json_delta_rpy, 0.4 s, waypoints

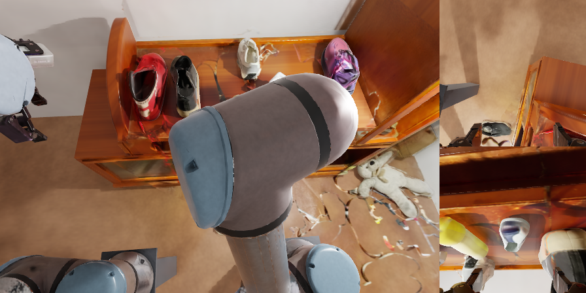R 482 -26 746, 86 -11 -50, 12 99 0, 87. L 340 351 991, -1 4 -100, 98 21 0, 87. Camera 66 -3 1420, 41 -5 -91, -7 -100 2

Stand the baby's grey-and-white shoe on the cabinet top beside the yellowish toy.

{"done": true}
